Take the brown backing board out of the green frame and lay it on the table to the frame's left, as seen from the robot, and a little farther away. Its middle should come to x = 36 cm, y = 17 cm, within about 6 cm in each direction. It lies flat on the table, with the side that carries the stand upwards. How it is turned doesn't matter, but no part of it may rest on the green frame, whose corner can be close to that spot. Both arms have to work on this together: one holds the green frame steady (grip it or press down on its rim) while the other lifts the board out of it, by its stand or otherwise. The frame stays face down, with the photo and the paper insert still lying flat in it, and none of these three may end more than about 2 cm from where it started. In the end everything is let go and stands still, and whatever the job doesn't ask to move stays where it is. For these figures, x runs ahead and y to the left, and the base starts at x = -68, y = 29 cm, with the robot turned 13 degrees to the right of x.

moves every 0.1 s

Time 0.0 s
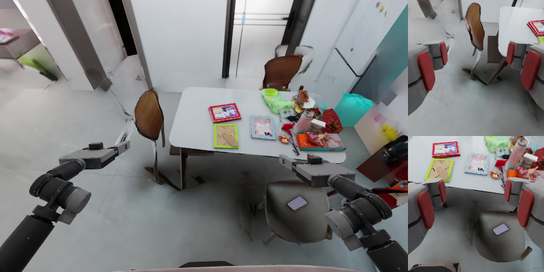C551 R600686366500566575600500500105e604624229 L393681384498564577600502501105e391622244 E500550

B505500502
L501496502 B510500502
L501496502 B515501502
L501497501 B518501502
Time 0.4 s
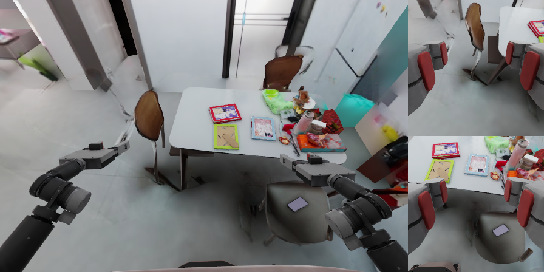C551 R600686366500566575600500500105e604624229 L393681384498564577600502501105e391622244 E500550

L501497501 B519501502
L500498502 B519501502
L500498502 B519501502
L501497501 B519501502
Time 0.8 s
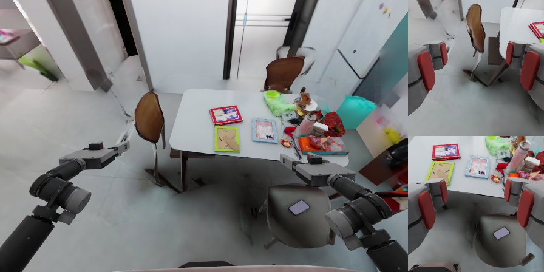C551 R600690369499566575600500501105e606628231 L393685384497564577600502502106e392625245 E500550

L500497501 B518501502
L500498501 B518501502
L501498501 B518501502
L501498501 B519501502
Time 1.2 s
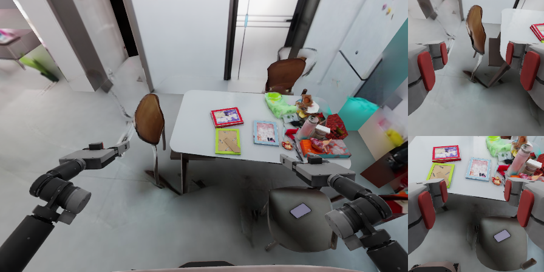C552 R603684366499566575600500502105e610622229 L396679382497564577600502502106e396620242 E500550

L500497501 B519501502
L500497502 B519501502
L501497502 B519501502
L501497501 B519502502
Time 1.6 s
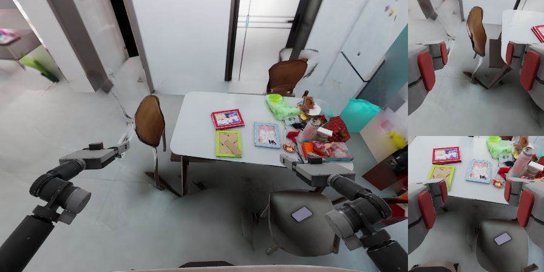C552 R602686368499566575600500501105e608625231 L395681384497564577600502501106e394622244 E500550

L501498501 B519502502
L500498501 B519502502
L500497501 B519501502
L500497502 B518501502
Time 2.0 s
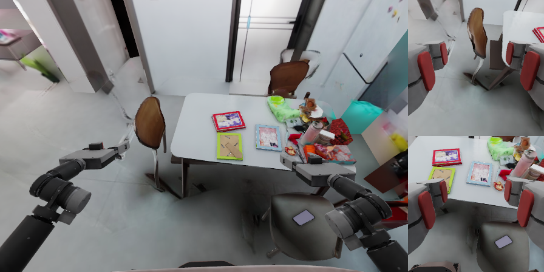C551 R601686369499566575600500501105e607625231 L394681384497564577600502501106e393622245 E500550

L501498502 B518501502
L501498501 B518501502
L500497501 B519501502
L500497501 B519501502
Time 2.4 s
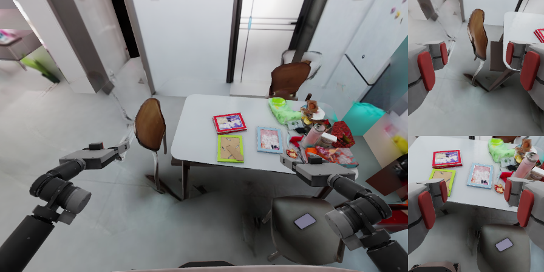C552 R598686366499566575600500501105e603624229 L391681383498564577600502501106e389622243 E500550

L501497501 B519501502
L501498501 B519501502
L500498502 B519501502
L500497502 B519501502
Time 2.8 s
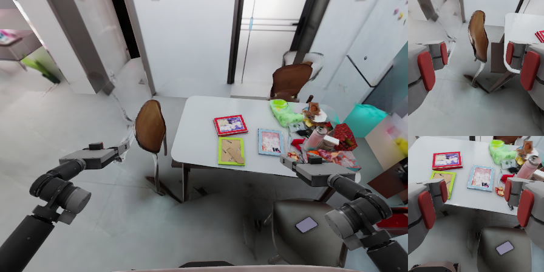C551 R602686369499566575600500501105e608624232 L395681386498564577600502501106e394622246 E500550

L501497501 B519502502
L501498501 B519502502
L500498501 B519502502
L500497501 B519501502
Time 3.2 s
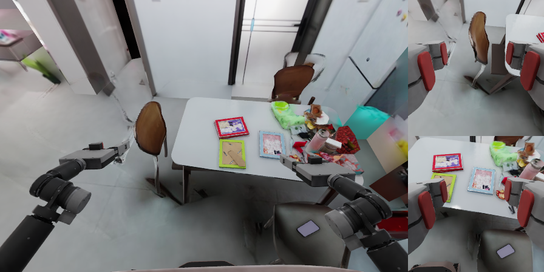C551 R598687371497566575600500504105e607625233 L390682381495564577600502504106e393623241 E500550

L501497501 B518501502
L501498501 B518501502
L500497502 B518501502
L501497502 B519501502
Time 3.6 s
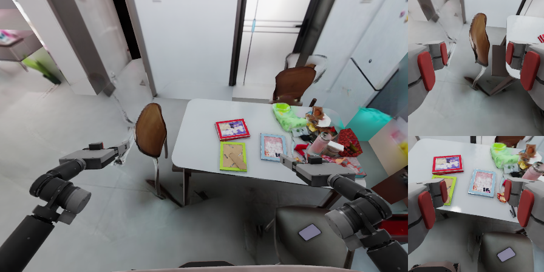C552 R597687365500566575600500501105e602625228 L390682383498564577600502501106e388623243 E500550

L501498501 B519501502
L500498501 B519501502
L500497501 B519501502
L501497501 B519501502
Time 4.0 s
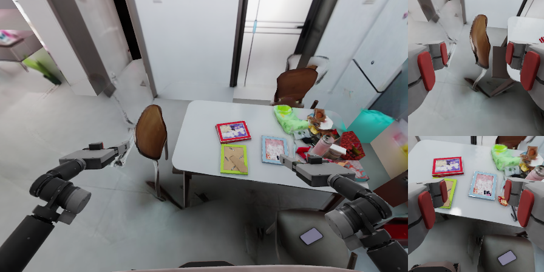C551 R598686373498566575600500503105e606625236 L390681386496564577600502503106e392622246 E500550

L501498501 B519501502
L500497502 B519501502
L500497502 B519502502
L501498501 B518502502
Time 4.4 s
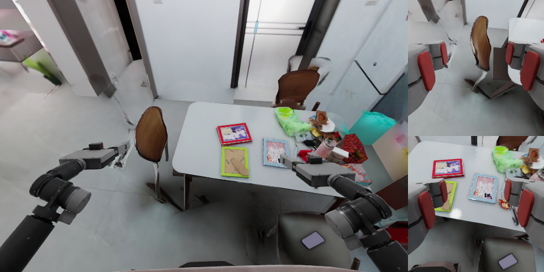C551 R601682372499566575600500502105e607621234 L394677387497564577600502502106e393618247 E500550

L501498501 B518502502
L500498501 B518501502
L500497502 B519501502
L500497501 B519501502
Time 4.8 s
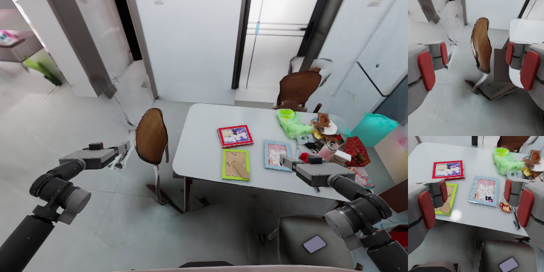C551 R601683371500566575600500500105e606621233 L394678389498564577600502500106e392619249 E500550

L501497501 B519501502
L501498501 B519501502
L501497502 B519501502
L500497502 B519501502
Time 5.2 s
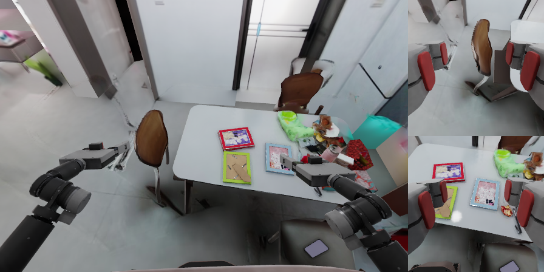C551 R600686368500566575600500501105e605624230 L393681385498564577600502501106e391622245 E500550

L500498501 B519501502
L501498501 B519501502
L501497501 B519501502
L500497501 B519501502
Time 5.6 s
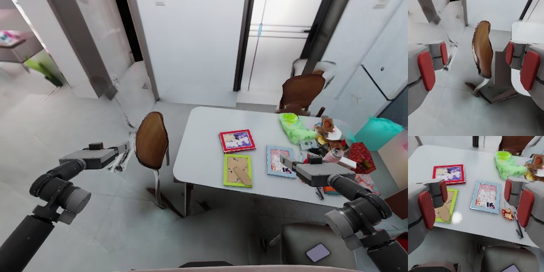C551 R601684368499566575600500502105e609622231 L394679382497564577600502502106e394620242 E500550

L500498501 B519502502
L501497502 B518502502
L501497502 B518502502
L500497501 B518501502
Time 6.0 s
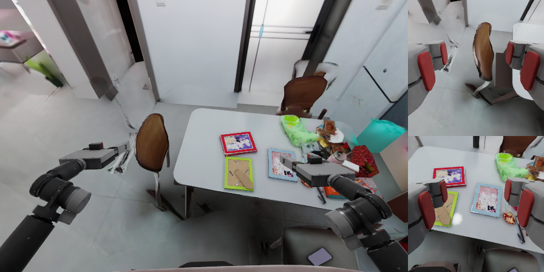C551 R601686369499566575600500501105e607624232 L394681384497564577600502502106e393621245 E500550

L500498501 B519501502
L501498501 B519501502
L501497501 B519501502
L500497501 B519501502
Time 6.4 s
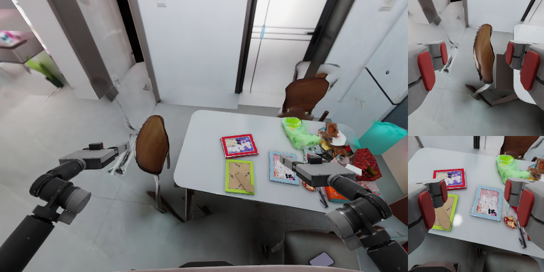C551 R602681365498566575600500502105e610619228 L395676379497564577600502502106e396617239 E500550

L500498502 B519501502
L501498502 B519501502
L501497501 B519501502
L500497501 B519501502
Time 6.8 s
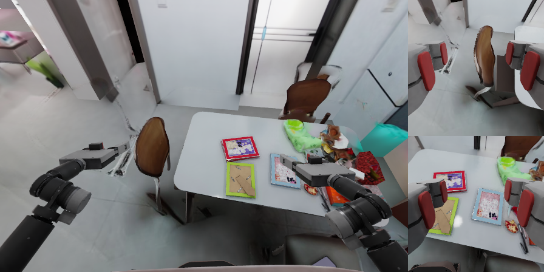C552 R602688367499566575600500502105e609626230 L395683382497564577600502502106e395623242 E500550

L500497501 B519501502
L501498501 B519501502
L501498501 B518501502
L500497501 B518502502
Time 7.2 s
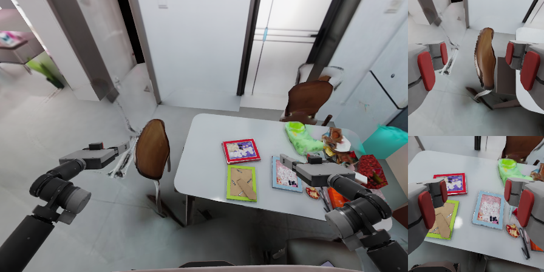C551 R599687370498566575600500502105e607625233 L392682384497564577600502502105e392622244 E500550

L500498501 B518502502
L501498502 B519502502
L501497502 B519501502
L501497501 B519501502
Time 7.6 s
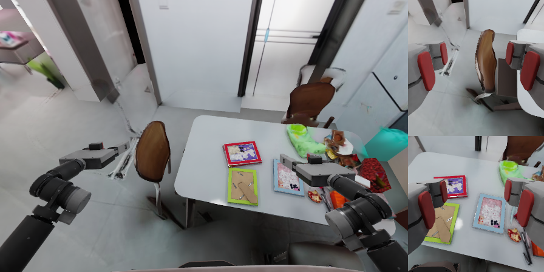C552 R599687367499566575600500502105e606626230 L392682382497564577600502502105e392623242 E500550

L500498501 B519501502
L500498501 B519501502
L500497501 B519501502
L501497502 B519501502
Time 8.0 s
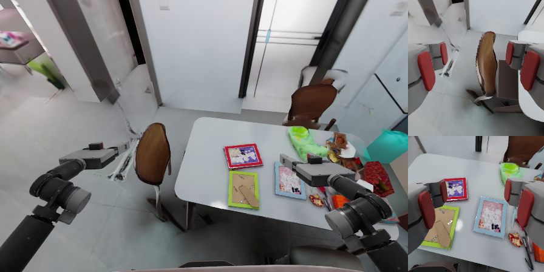C551 R598685367499566575600500501105e603623229 L391679384498564577600502501105e389620244 E500550

L501498502 B519501502
L501497501 B519501502
L500497501 B519501502
L500498501 B519501502
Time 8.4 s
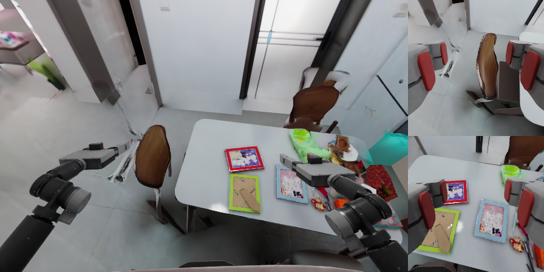C551 R597686367499566575600500501105e603624230 L390681383497564577600502501105e389622243 E500550

L500498501 B518501502
L501497501 B518501502
L501497501 B518502502
L500498501 B519502502
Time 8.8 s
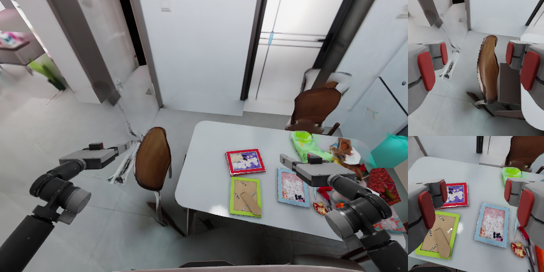C552 R600687364499566575600500501105e606625227 L393682380497564577600502501105e392623240 E500550

L500498502 B519502502
L501497502 B519501502
L501497501 B514501501
L501498501 B509501500
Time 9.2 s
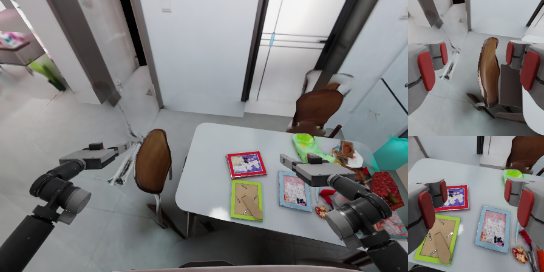C551 R600686368499566575600500501105e605624231 L393681385498564577600502501105e391622245 E500550

L500497501
L500497501
L501498502
L501498502
L500497501
L500497501
L501498501
R497498498501499500500 L510497498501502499495
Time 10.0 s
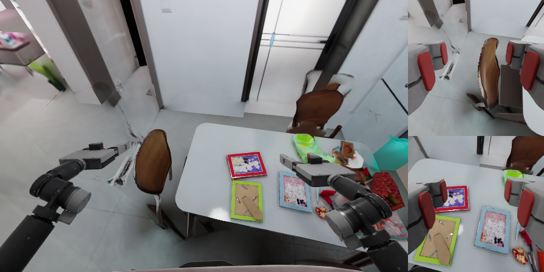C551 R599686368499566575600500501105e606624230 L393681384498564577600502501102e392622244 E500550

R495498497501498500500 L519497495502503499495
R492498494501497501492e520497493 L532497491502505499492
R488497493502496501492e526495490 L541497487502507498493
R485497490502494500500 L553496483503510498495
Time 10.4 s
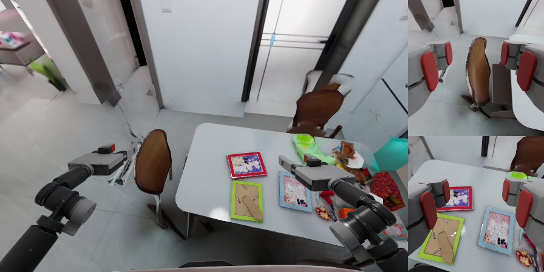C551 R595685365494564576600501506098e612623227 L408681380507561579600501491085e394623239 E500550

R483496488503493501500 L562496479504512498500
R482496487503493501492 L565496478504512498496
R483497487503493501492e517493486 L564497478503511498491
R482496488503493501500e518492487 L564496478503511497491
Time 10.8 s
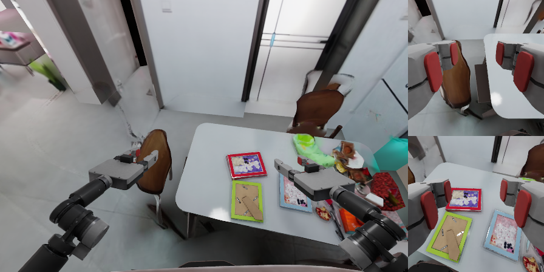C551 R588683360485560579599503517090e618621220 L437680371523557579596499473066e399625231 E500550

R483497487503493500500 L564496478504512497494
R482496487503493501494 L564496479504512498496
R482497487503494501492 L564496479504511498495
R482496488503494501500 L564495479504511497496
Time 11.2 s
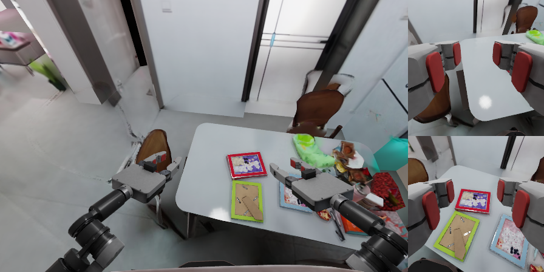C551 R579680355476555580596503527082e621618214 L466678362539551577590499456054e404625226 E500550

R483496488503493501500e513492493 L564496479503512498492
R482496488503493501492e514492493 L563496479503512498495
R482497487503493500494 L564495480504511497500
R483496488503493501500 L564495480504511498496
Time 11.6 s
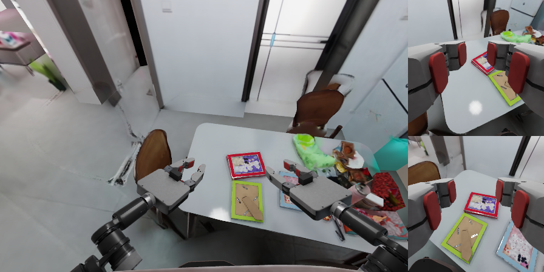C551 R572678351468551580593503536076e624616211 L491677354552546572581499442041e409625226 E500550

R483496488503493501500 L563495480503512498500
R483496488503494501494 L563494481504512497500
R482496488503494501495 L564494481504511498495
R485497490502494501500 L554495484503509498485
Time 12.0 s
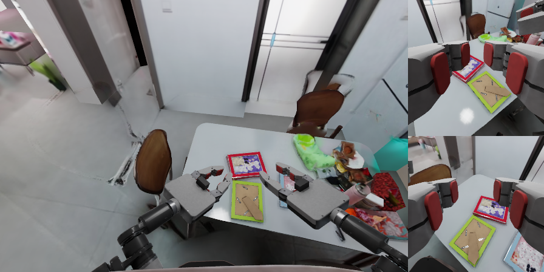C551 R563675345457546578588503547068e626614208 L522677343567541562568500426024e419623230 E500550

R488498492502495501500 L545494487503508498494
R491498494502497500492 L533495491502506499494
R494499495501498500494 L524496495501504499495
R496499497 L512496499
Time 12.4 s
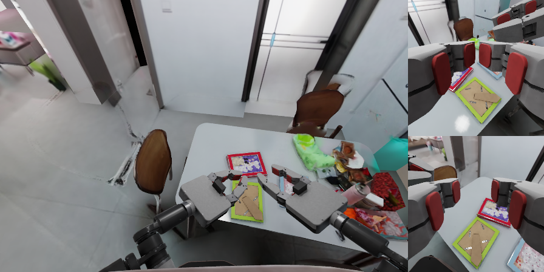C551 R560675342453544577586503551060e627613208 L536676339573539557561501421013e424621234 E500550

L502497502
L500497502
L500497502
L500497502
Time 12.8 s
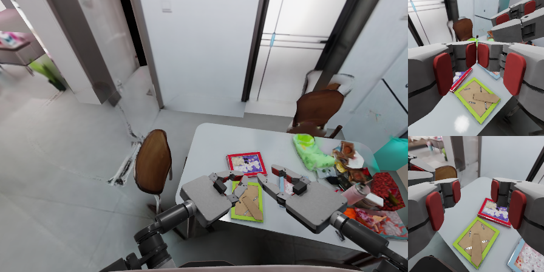C551 R559675342453544577586503551060e627613207 L536676339573539557561501421012e425621234 E500550

L500497503
L500497503
L500497502
L500497502
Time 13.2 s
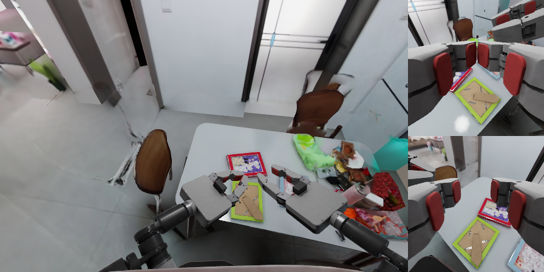C551 R559675342453544577586503551059e627613207 L536676339573538557561501421012e425621234 E500550

L500497502
L500497502
L500497502
L500498502
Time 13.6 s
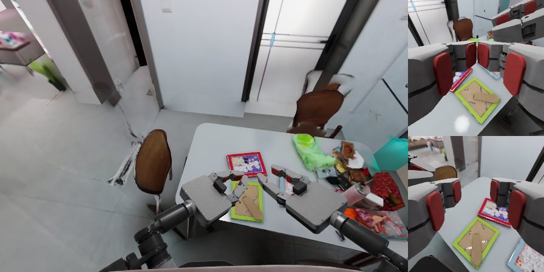C551 R559675342453544577586503551059e627613207 L536676339573538557561501421012e425621234 E500550

hold
hold
hold
hold
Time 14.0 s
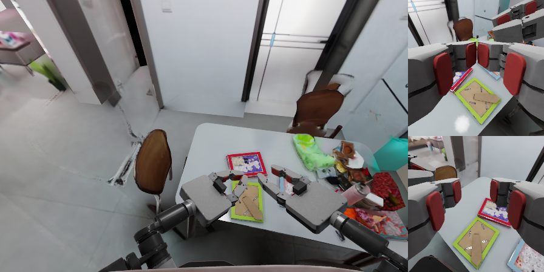C551 R559675342453544577586503551058e627613207 L536676339573538557561502421012e425621235 E500550

hold
hold
hold
hold
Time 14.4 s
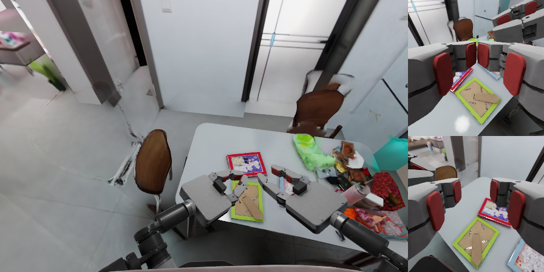C551 R559675342453544577586503551058e627613207 L536676339573538557561502421012e425621235 E500550

hold
hold
hold
hold
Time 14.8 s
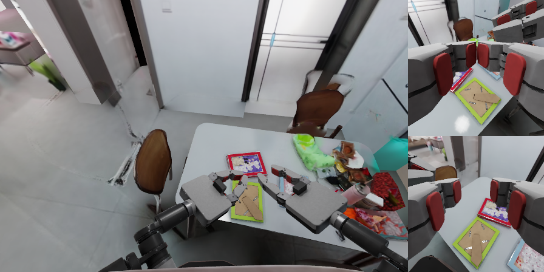C551 R559675342453544577586503551057e627613207 L536676339573538557561502421012e425621235 E500550

hold
hold
hold
hold
